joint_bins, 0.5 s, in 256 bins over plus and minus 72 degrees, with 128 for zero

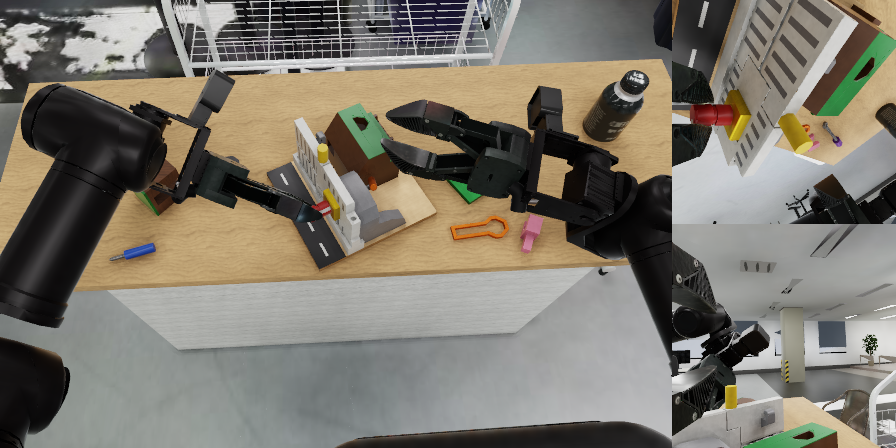R joints -26 -28 16 -80 -140 59 -17, 524 -32 311, 35 94 3, -2 4 -100, 52. L joints -54 32 -44 -74 38 71 -70, 485 71 176, -16 -84 -51, -64 -31 70, 18. Camera 136 55 827, 45 -2 -89, -5 -100 0

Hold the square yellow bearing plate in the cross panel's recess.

128 128 128 128 128 128 128 139 128 128 128 128 128 128 128 0
